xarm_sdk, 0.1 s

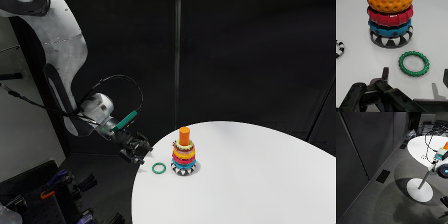R 488 -44 47, 37 -77 -52, -90 -43 -1, 79. Camera 186 -484 542, 61 63 -47, 72 -70 -1
arm.set_servo_cartesian([488.3, -44.0, 47.3, -179.3, -58.5, -64.9])
arm.set_gripper_position(763)

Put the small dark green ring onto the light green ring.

arm.set_servo_cartesian([483.5, -51.2, 44.8, -180.4, -60.0, -65.0])
arm.set_gripper_position(765)
